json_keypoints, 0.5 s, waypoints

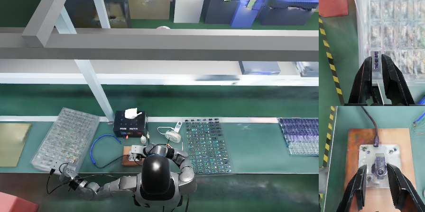R 196 138 52, -2 66 -75, 100 0 -2, 27. L 106 539 66, 14 50 -85, 96 -27 0, 11. Camera -96 2 1186, 50 -1 -87, 0 -100 1
{"right": {"points": [197.7, 58.9, 142.2, 172.5, 138.5, 52.9, 219.1, 138.4, 51.8]}, "left": {"points": [89.2, 479.1, 168.6, 121.0, 535.0, 66.1, 91.2, 543.5, 66.2]}}

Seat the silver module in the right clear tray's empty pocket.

{"right": {"points": [199.1, 62.6, 137.1, 178.2, 141.9, 47.1, 219.0, 141.5, 46.6]}, "left": {"points": [89.8, 478.9, 167.9, 120.6, 535.2, 65.3, 90.9, 543.5, 65.6]}}
